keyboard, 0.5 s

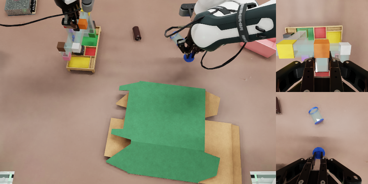R 210 737 475, -2 100 -3, 100 2 8, 17. L -209 628 525, 0 100 0, -10 0 -100, 24. Camera 834, 1 92 40, 100 -1 0

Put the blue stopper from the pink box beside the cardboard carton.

R> a65 f5 s21 q7 x17 L> x24
